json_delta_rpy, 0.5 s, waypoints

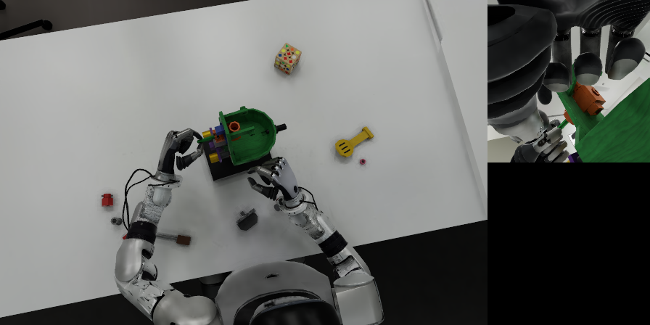R 275 1 157, 36 93 -12, -58 13 -80, 15, tips -7 -84 130, -9 -112 130, 2 -77 89, 16 -82 84, 33 -86 75. L 367 93 185, 15 -99 -2, 86 12 50, 7, tips -3 85 130, -5 105 129, 3 80 84, 18 83 80, 32 84 73. Camera 136 38 864, 24 -4 -97, -17 -99 0

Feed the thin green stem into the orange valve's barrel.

{"right": {"position": {"x": -0.1, "y": -0.1, "z": -0.2}, "grip": 0.21, "thumb": {"thumb_x": 0.3, "thumb_y": -0.8, "thumb_z": -0.4}, "index": {"index_x": 0.0, "index_y": 0.2, "index_z": -0.1}, "ring": {"ring_x": 0.0, "ring_y": 0.0, "ring_z": -0.1}}, "left": {"position": {"x": 1.3, "y": -15.6, "z": -0.2}, "grip": 0.00, "thumb": {"thumb_x": -0.1, "thumb_y": -0.3, "thumb_z": 0.2}, "ring": {"ring_x": 0.0, "ring_y": 0.0, "ring_z": -0.1}}}
